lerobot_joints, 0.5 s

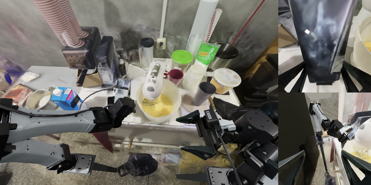R joints 36 41 16 20 -56 3, 107 -108 231, -4 100 -5, 99 4 -13, 95. L joints -55 87 41 0 -48 -30, 303 149 113, 87 6 -49, -1 -99 -13, 79. Camera -19 9 626, 58 9 -81, 9 -100 -4
{"right_j1.pos": 35.6, "right_j2.pos": 40.9, "right_j3.pos": 15.7, "right_j4.pos": 20.4, "right_j5.pos": -56.5, "right_j6.pos": 3.4, "right_grip.pos": 97, "left_j1.pos": -54.8, "left_j2.pos": 87.4, "left_j3.pos": 40.6, "left_j4.pos": 0.0, "left_j5.pos": -48.4, "left_j6.pos": -29.7, "left_grip.pos": 80}

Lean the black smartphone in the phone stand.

{"right_j1.pos": 35.6, "right_j2.pos": 40.9, "right_j3.pos": 15.7, "right_j4.pos": 20.4, "right_j5.pos": -56.5, "right_j6.pos": 3.4, "right_grip.pos": 97, "left_j1.pos": -54.7, "left_j2.pos": 89.9, "left_j3.pos": 36.7, "left_j4.pos": 4.8, "left_j5.pos": -46.9, "left_j6.pos": -29.0, "left_grip.pos": 73}
